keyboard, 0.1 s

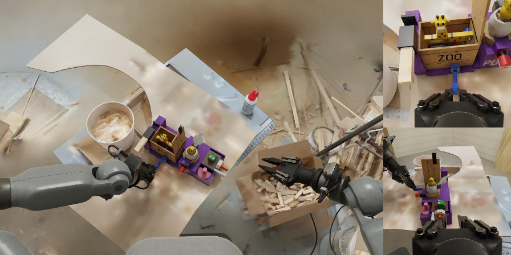R 236 928 329, -70 54 46, 55 0 83, 25. L -127 1080 364, 30 85 42, 79 3 -61, 12. Camera 1113, 1 90 44, 100 -1 0

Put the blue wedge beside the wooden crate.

R> x1 L> d2 f2 w3 q1 x12
